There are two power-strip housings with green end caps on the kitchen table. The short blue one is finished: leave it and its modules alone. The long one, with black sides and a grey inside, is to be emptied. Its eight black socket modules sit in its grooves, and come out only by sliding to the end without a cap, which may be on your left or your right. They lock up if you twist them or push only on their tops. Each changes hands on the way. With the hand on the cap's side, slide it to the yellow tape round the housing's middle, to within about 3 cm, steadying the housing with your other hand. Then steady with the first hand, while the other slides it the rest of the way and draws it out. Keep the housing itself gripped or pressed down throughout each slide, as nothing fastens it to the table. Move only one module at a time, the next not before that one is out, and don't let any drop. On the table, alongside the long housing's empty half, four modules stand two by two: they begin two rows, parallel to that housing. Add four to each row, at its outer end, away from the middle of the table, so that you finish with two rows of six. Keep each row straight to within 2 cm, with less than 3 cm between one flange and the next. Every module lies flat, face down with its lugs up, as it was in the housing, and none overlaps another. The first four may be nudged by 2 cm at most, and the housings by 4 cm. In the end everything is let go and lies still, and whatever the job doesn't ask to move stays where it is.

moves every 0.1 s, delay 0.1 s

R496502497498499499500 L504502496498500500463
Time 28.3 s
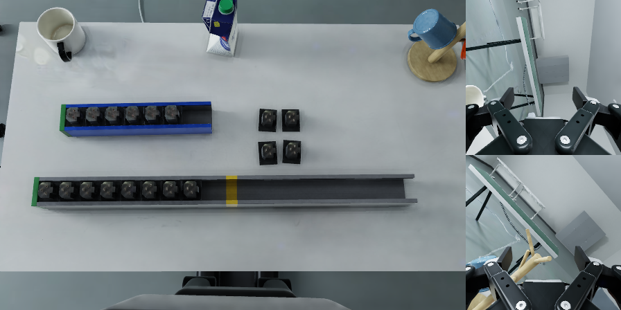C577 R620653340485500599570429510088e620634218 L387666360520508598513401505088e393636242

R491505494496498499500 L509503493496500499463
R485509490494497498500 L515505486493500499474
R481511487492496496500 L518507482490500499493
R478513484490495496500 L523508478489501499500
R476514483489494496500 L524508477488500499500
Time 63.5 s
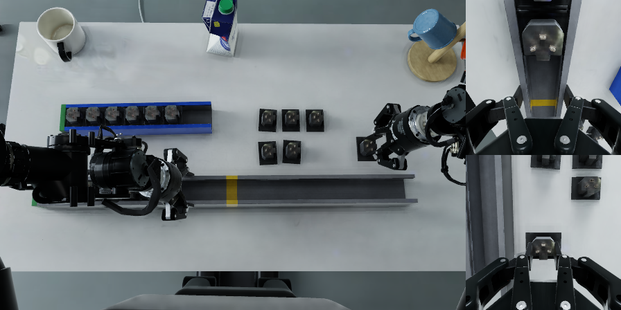C577 R576716299474597500500500600032e587602265 L482721275531595500499500600062e426607268

R463507502
R464507501
R478504501
R482505500
R481508501
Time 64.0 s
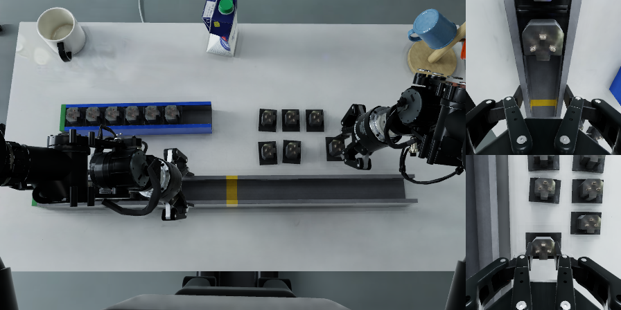C577 R561719300474597500500500600032e579603268 L482721275531595500499500600062e426607268

R479509500
R487506500
R491506500
R493507501
R493508500
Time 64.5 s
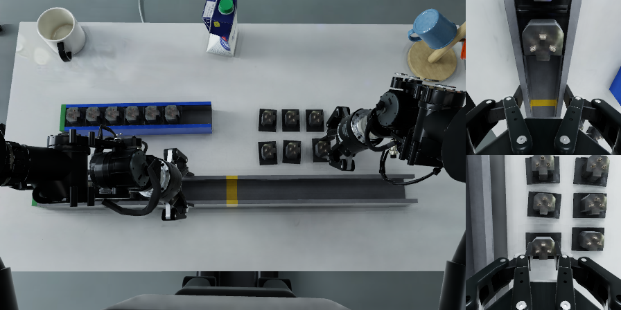C577 R554723300474597500499500600032e575606270 L482721275531595500499500600062e426607268

R494507501
R494506500
R496503501
R498504501
R499506501
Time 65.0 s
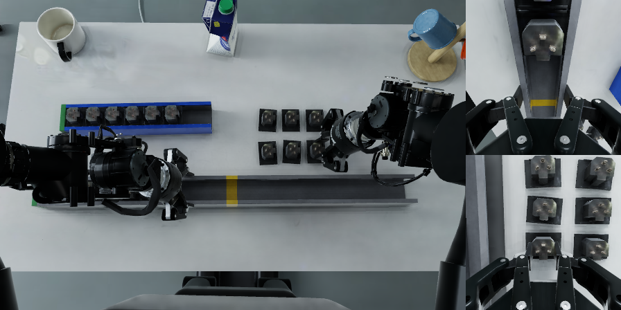C577 R552726300474597500499500600032e574609270 L482721275531595500499500600062e426607268

R498505499499501500514
R498502500500501501514
R499500500500500500510
hold
hold
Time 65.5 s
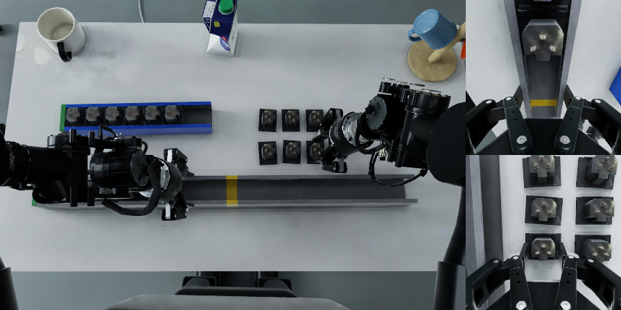C577 R552727300474597500500500600045e574610270 L482721275531595500499500600062e426607268

hold
hold
R501494500 L500500500500500500516
R502489500 L500500500500500500517
R504481499500500500533 L498495499499500500512
R504476496500500500533 L496490499
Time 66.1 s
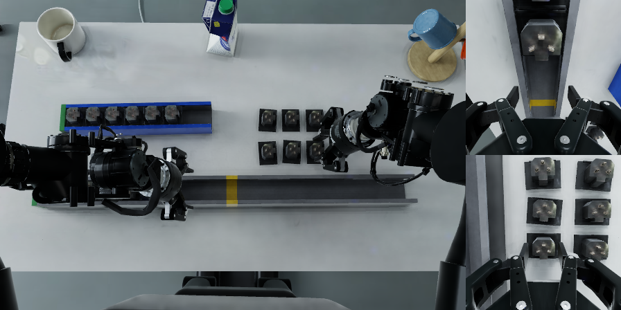C577 R552724299474597499500501600051e574607270 L481721275531595500499500600077e425607268

R497474491500500500521 L492488500
R490476486501501500505 L488489499
R483482482 L485492499500500500494
R479487479 L485494499500500500494
R476491478 L484497498499499500487
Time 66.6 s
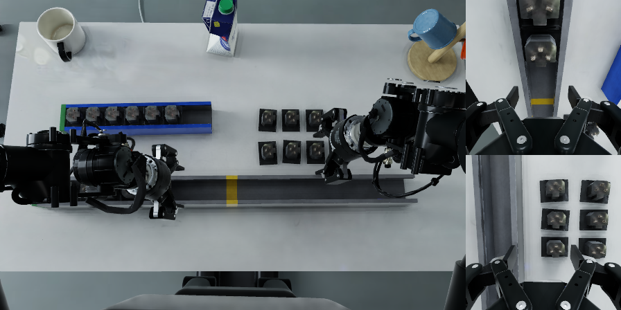C577 R548713293474597500500500600078e574595268 L476716275531595500499500600075e421603266

R476494477 L484498498499499500487
R477498475 L483499498500500500487
R478500474 L484499499500500500487
R487500484e500500500 L490499498499500500487
R488503488e500505502 L492499498499500500492
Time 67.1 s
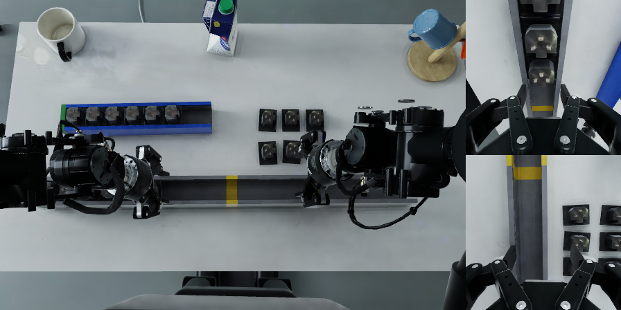C577 R537712281474597500500500600078e570591267 L468716275531595501499500600053e416601263

R486506489 L490500498
R484507486 L490500498
R491505492 L494500498
R494506496 L496500498
R494508498 L495500498
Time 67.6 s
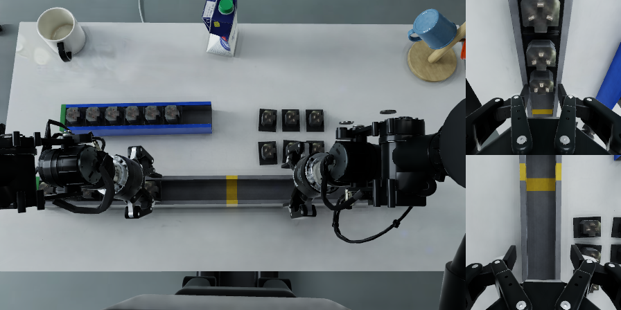C577 R531714277474597500500500600078e568593268 L464716275531595501499500600048e414600262

R494508499 L495500498
R495507499 L496500499
R496507499 L497500499
R497505499e504507502 L497500499
R498505500e505508502 L497500499
